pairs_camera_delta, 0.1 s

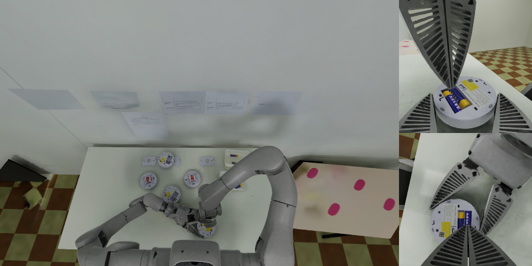R 35 461 1143, -1 49 87, -22 -85 48, 0. L 31 504 1174, 88 46 13, -36 82 -44, 106. Camera 1296, -1 -48 -87

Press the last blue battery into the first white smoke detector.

R: position x=+2 y=-1 z=-2 rotation rx=+0.0 ry=+0.5 rz=-0.2 grip=+40 | L: position x=+0 y=+0 z=+0 rotation rx=+0.0 ry=+0.0 rz=+0.0 grip=+13
